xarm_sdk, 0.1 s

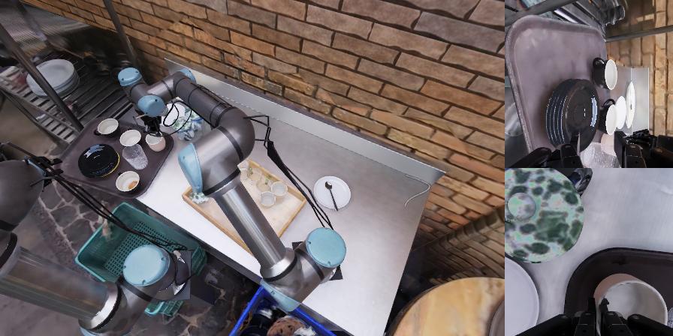R 602 327 66, -1 0 -100, -95 31 1, 6. L 404 655 155, 68 -51 -53, 42 -33 85, 42. Camera -188 -47 1000, 51 -3 -86, -9 -100 -2
right.set_servo_cartesian([602.3, 327.1, 65.5, 179.4, 0.1, -108.2])
right.set_gripper_position(60)
left.set_servo_cartesian([404.3, 655.1, 154.6, 122.0, -0.4, 52.6])
left.set_gripper_position(405)

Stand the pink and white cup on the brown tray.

right.set_servo_cartesian([600.6, 327.8, 61.2, 179.0, -0.1, -107.9])
right.set_gripper_position(250)
left.set_servo_cartesian([404.4, 655.2, 154.8, 122.1, -0.5, 52.6])
left.set_gripper_position(400)
